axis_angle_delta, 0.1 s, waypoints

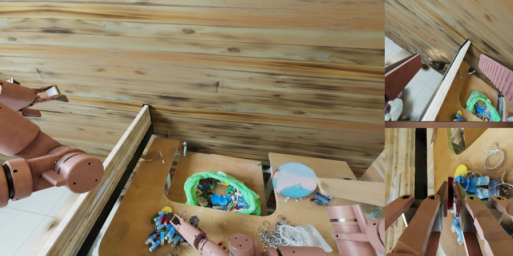R 397 79 51, 65 61 -45, -16 -47 -87, 8. L 527 407 462, 79 -1 -62, 28 -88 37, 81. Base. Camera 57 0 743, 79 -1 -61, -1 -100 0

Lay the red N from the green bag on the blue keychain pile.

right position: 0.0 0.0 0.0; rotation: -0.26 0.68 -0.69 0.2; gripper: 1.6
left position: 0.0 0.0 0.0; rotation: -0.56 -0.61 0.57 0.1
base: 0.0 0.0 0.0
